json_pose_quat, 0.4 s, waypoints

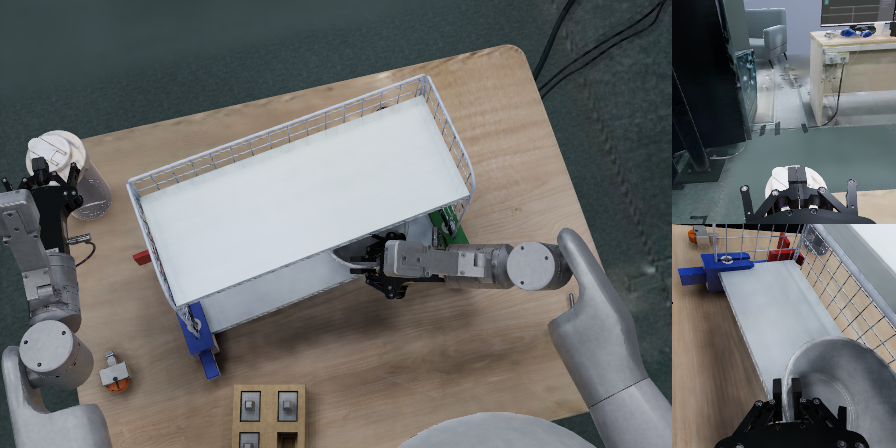R 396 -33 111, 36 78 -51, 93 -26 25, 9. L 587 338 246, 99 -1 -14, -1 -100 0, 0. Camera 110 77 1217, 30 -8 -95, -25 -97 0
{"right": {"position": [0.396, -0.033, 0.111], "rotation": [0.202, -0.652, -0.575, -0.451], "gripper": 0.009}, "left": {"position": [0.587, 0.338, 0.246], "rotation": [0.002, 0.756, -0.004, 0.655], "gripper": 0.000}}

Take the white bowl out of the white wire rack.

{"right": {"position": [0.389, -0.034, 0.132], "rotation": [0.202, -0.657, -0.570, -0.450], "gripper": 0.000}, "left": {"position": [0.587, 0.338, 0.247], "rotation": [0.004, 0.754, -0.005, 0.656]}}
